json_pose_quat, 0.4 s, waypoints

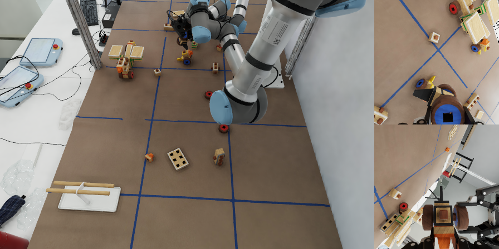R 440 -41 235, 71 68 -16, -25 46 85, 31. L 446 16 255, 26 -47 -85, 64 -57 51, 52. Camera 385 1124 1007, 2 -57 -82, -100 -4 0
{"right": {"position": [0.440, -0.041, 0.235], "rotation": [0.403, 0.106, 0.753, 0.509], "gripper": 0.031}, "left": {"position": [0.446, 0.016, 0.255], "rotation": [0.276, 0.886, 0.372, 0.031], "gripper": 0.052}}

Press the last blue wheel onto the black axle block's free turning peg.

{"right": {"position": [0.440, -0.040, 0.235], "rotation": [0.404, 0.102, 0.754, 0.508], "gripper": 0.000}, "left": {"position": [0.448, 0.014, 0.251], "rotation": [0.276, 0.885, 0.373, 0.031], "gripper": 0.012}}
